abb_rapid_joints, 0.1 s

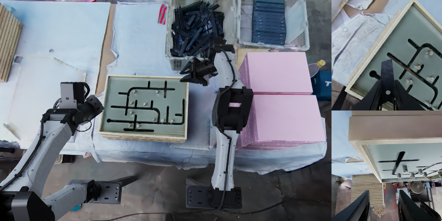R joints 0 154 131 -70 -48 89, 499 -105 213, -3 75 -66, -100 -1 3, 35. L joints 2 81 48 -33 0 -37, 317 241 283, 42 1 -91, 57 -78 25, 17. Camera 103 -48 1006, 28 2 -96, 4 -100 -1
T_ROB_R: MoveAbsJ [-0.3,154.1,131.4,-69.8,-48.5,89.3], vmax, fine, tool0;
T_ROB_R: g_MoveTo 35.4;
T_ROB_L: MoveAbsJ [2.0,80.6,48.4,-33.0,0.3,-37.0], vmax, fine, tool0;
T_ROB_L: g_MoveTo 16.7;

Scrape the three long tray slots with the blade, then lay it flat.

T_ROB_R: MoveAbsJ [-0.3,150.8,131.0,-70.1,-49.8,89.2], vmax, fine, tool0;
T_ROB_R: g_MoveTo 36.3;
T_ROB_L: MoveAbsJ [9.4,75.7,42.2,-31.3,5.6,-21.4], vmax, fine, tool0;
T_ROB_L: g_MoveTo 0.0;
